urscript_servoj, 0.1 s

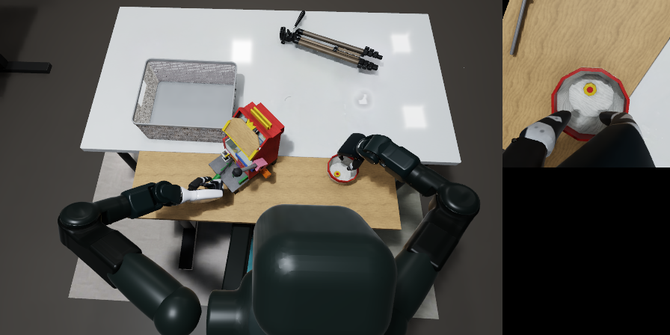R joints -74 -55 78 8 -20 -7 46, 483 -248 103, -12 7 -99, 88 48 -8, 30, tips -29 56 215, -22 102 208, -28 67 143, -46 80 131, -69 90 130. L joints -60 65 -90 -11 134 -5 27, 418 209 67, 70 -24 -67, -54 -79 -29, 17, tips 8 74 218, 2 113 213, 16 73 152, 34 84 140, 58 94 142. Camera 22 49 1137, 39 3 -92, 3 -100 -1
servoj([-1.2987, -0.9513, 1.3669, 0.1337, -0.3414, -0.1294, 0.8003]) # right
rq_move(176) # right
set_thumb([-0.029, 0.056, 0.215]) # right
set_index([-0.022, 0.102, 0.208]) # right
set_middle([-0.028, 0.067, 0.143]) # right
set_ring([-0.046, 0.080, 0.131]) # right
set_little([-0.069, 0.090, 0.130]) # right
servoj([-1.0441, 1.1377, -1.5677, -0.1958, 2.3378, -0.0871, 0.4689]) # left
rq_move(210) # left
set_thumb([0.008, 0.074, 0.218]) # left
set_index([0.002, 0.113, 0.213]) # left
set_middle([0.016, 0.073, 0.152]) # left
set_ring([0.034, 0.084, 0.140]) # left
set_little([0.058, 0.094, 0.142]) # left

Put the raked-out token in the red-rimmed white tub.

rq_move(159) # right
set_thumb([-0.029, 0.056, 0.214]) # right
set_index([-0.022, 0.101, 0.208]) # right
servoj([-1.0442, 1.1340, -1.5651, -0.1870, 2.3385, -0.0808, 0.4802]) # left
rq_move(255) # left
